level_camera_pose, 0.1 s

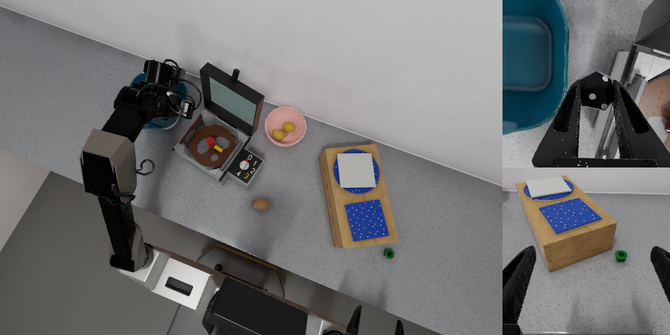R 318 702 -212, 34 11 93, 94 1 -35, 100. L -217 730 384, 15 88 45, 95 1 -33, 27. Camera 907, 0 97 24, 100 0 0
R580675197534511593594501465100 L446683346515588545595501467027

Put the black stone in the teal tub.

L439685350514587547595501470017
